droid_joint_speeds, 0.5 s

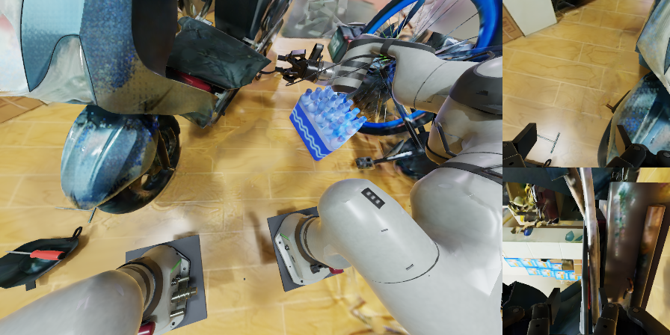R joints 112 -73 -127 -88 39 113 -40, 681 -317 348, 37 93 0, 2 -1 -100, 47. L joints 17 -50 19 -152 1 128 30, 346 453 600, 48 1 -88, 3 -100 1, 88. Camera 102 -18 787, 30 -17 -94, -21 -97 11

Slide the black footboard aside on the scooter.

[0.11, -0.02, 0.04, -0.03, 0.06, 0.15, -0.03, 0.54, 0.00, 0.00, 0.00, 0.00, 0.00, 0.00, 0.00, 0.00]
